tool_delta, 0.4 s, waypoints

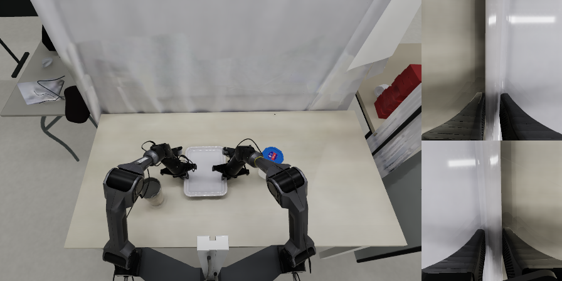R 49 1033 435, -31 95 -5, 95 31 -1, 15. L -135 1030 440, 31 95 -7, 95 -31 3, 13. Camera 1066, -1 85 52, 100 2 0

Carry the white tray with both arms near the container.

R404550481501504499485 L404552514500505502487
